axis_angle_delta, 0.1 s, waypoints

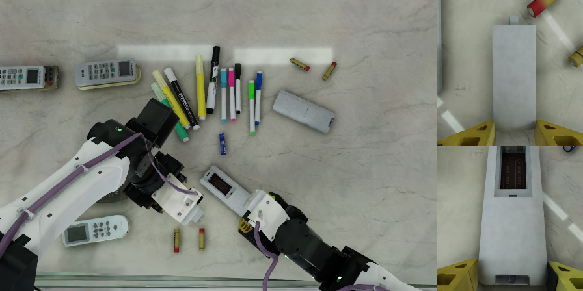R 186 -58 14, 48 57 -66, 77 -64 1, 44. L 218 99 30, -26 -28 -93, -79 61 3, 25. Camera 151 -1 847, 20 1 -98, 0 -100 -1

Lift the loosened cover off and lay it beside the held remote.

right position: -0.1 -0.1 -0.1; rotation: 0.32 0.72 -0.61 0.4; gripper: 3.4
left position: 0.2 -0.1 -1.4; rotation: -0.22 -0.44 -0.87 2.5; gripper: 2.1
